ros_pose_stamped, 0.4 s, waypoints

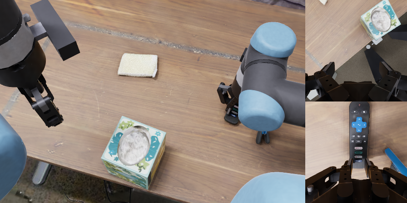R 551 -122 49, -1 0 -100, -23 -97 0, 25. L 338 244 311, 2 0 -100, -66 -75 -2, 85. Camera 150 -2 759, 46 13 -88, 26 -97 0
right_pose: {position: {x: 0.5510, y: -0.1225, z: 0.0495}, orientation: {x: 0.993, y: -0.116, z: -0.004, w: 0.001}}
right_gripper: {position: 0.0250}
left_pose: {position: {x: 0.3379, y: 0.2435, z: 0.3115}, orientation: {x: -0.935, y: 0.355, z: -0.010, w: 0.006}}
left_gripper: {position: 0.0849}

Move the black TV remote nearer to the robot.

right_pose: {position: {x: 0.5921, y: -0.1320, z: 0.0552}, orientation: {x: 0.993, y: -0.116, z: -0.004, w: 0.001}}
right_gripper: {position: 0.0620}
left_pose: {position: {x: 0.3378, y: 0.2436, z: 0.3113}, orientation: {x: -0.935, y: 0.355, z: -0.010, w: 0.006}}
